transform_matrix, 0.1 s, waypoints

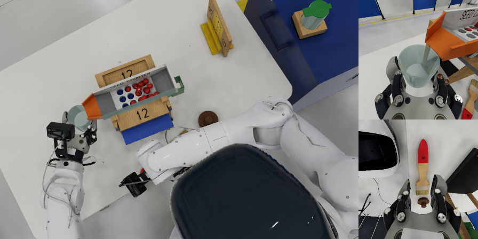R 323 34 61, 9 -4 -100, 100 4 9, 52. L 549 148 188, 73 -66 -19, -66 -75 5, 75. Camera 195 47 1314, 16 -11 -98, -56 -83 0
right matrix: -0.034 0.995 0.090 0.323 0.998 0.038 -0.043 0.034 -0.046 0.088 -0.995 0.061; gripper: 0.052
left matrix: 0.174 -0.665 0.726 0.549 -0.094 -0.745 -0.660 0.148 0.980 0.046 -0.192 0.188; gripper: 0.075

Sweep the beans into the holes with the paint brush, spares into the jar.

right matrix: -0.040 0.995 0.089 0.327 0.997 0.046 -0.059 0.046 -0.062 0.087 -0.994 0.066
left matrix: 0.171 -0.667 0.725 0.548 -0.088 -0.743 -0.663 0.142 0.981 0.050 -0.185 0.190; gripper: 0.035
